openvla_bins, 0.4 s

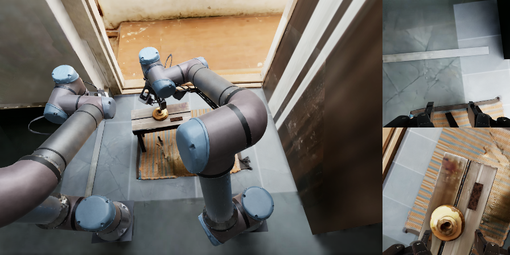R -152 -115 1122, 0 49 87, 45 78 -44, 63. L -435 -33 1065, 0 49 87, 8 -87 48, 52. Camera 1055, 0 -49 -87

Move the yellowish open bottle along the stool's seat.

136 134 133 128 132 134 204 128 128 128 128 128 128 151
